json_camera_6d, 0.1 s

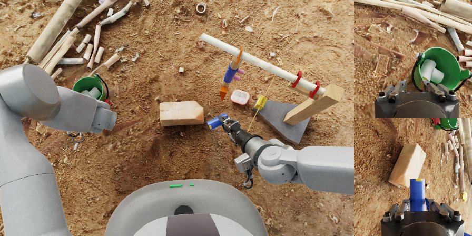R 154 12 1051, -37 -38 85, -41 -75 -52, 33. L -345 -29 1175, -35 -8 93, 28 -96 3, 30. Camera 1255, 0 -26 -97
{"right": {"position": [0.154, 0.012, 1.051], "rotation": [-0.832, 0.541, -0.121, -0.412, -0.750, -0.518], "gripper": 0.033}, "left": {"position": [-0.345, -0.029, 1.175], "rotation": [-0.892, -0.275, -0.359, 0.284, -0.958, 0.029], "gripper": 0.030}}

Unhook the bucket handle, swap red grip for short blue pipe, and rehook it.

{"right": {"position": [0.154, 0.012, 1.051], "rotation": [-0.832, 0.541, -0.120, -0.412, -0.749, -0.519], "gripper": 0.000}, "left": {"position": [-0.348, -0.030, 1.182], "rotation": [-0.889, -0.275, -0.367, 0.287, -0.958, 0.023], "gripper": 0.017}}
